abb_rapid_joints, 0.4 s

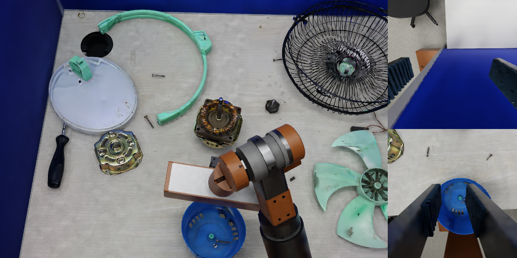R joints 125 -118 -117 -101 -12 133 35, 315 -3 149, 20 6 -98, -11 -99 -9, 27. L joints -8 44 103 113 15 151 151, 260 461 443, 0 1 -100, 100 -2 0, 88. Camera 62 20 955, 43 1 -90, 3 -100 0
T_ROB_R: MoveAbsJ [125.2,-117.7,-116.8,-101.3,-11.8,132.7,35.1], vmax, fine, tool0;
T_ROB_R: g_MoveTo 26.5;
T_ROB_L: MoveAbsJ [-8.2,43.5,103.3,112.8,14.6,150.9,151.5], vmax, fine, tool0;
T_ROB_L: g_MoveTo 88.0;

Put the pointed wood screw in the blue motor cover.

T_ROB_R: MoveAbsJ [123.6,-113.1,-112.8,-96.1,-12.6,127.5,44.0], vmax, fine, tool0;
T_ROB_R: g_MoveTo 26.4;
